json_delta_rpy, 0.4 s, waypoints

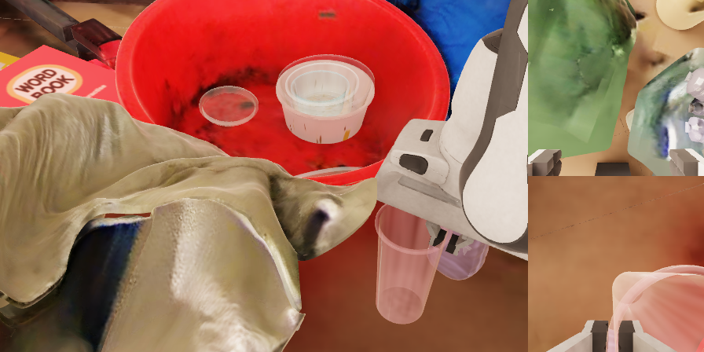R 264 -604 155, 7 0 -100, 99 8 7, 7. L 337 454 464, 4 -2 -100, 2 -100 3, 78. Camera 153 -4 781, 38 -63 -68, -85 -53 1

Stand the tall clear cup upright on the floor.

{"right": {"position": {"x": 1.3, "y": 5.2, "z": -3.1}, "rotation": {"roll": 0.4, "pitch": -0.7, "yaw": -0.7}, "grip": 0.08}, "left": {"grip": 1.00}}
